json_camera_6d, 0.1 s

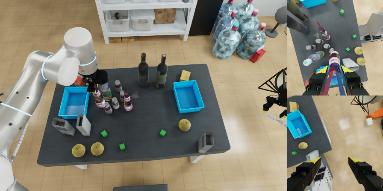R 602 85 872, 0 50 87, 95 26 -15, 69. L -266 -37 1008, 0 50 87, -14 86 -49, 28. Camera 1204, 0 -50 -87
{"right": {"position": [0.602, 0.085, 0.872], "rotation": [0.298, -0.826, 0.479, 0.955, 0.260, -0.146], "gripper": 0.069}, "left": {"position": [-0.266, -0.037, 1.008], "rotation": [0.991, 0.118, -0.068, -0.137, 0.858, -0.495], "gripper": 0.028}}

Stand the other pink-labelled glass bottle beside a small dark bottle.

{"right": {"position": [0.602, 0.085, 0.872], "rotation": [0.299, -0.826, 0.478, 0.954, 0.261, -0.147], "gripper": 0.070}, "left": {"position": [-0.302, -0.061, 1.047], "rotation": [0.993, 0.101, -0.062, -0.118, 0.862, -0.492], "gripper": 0.000}}
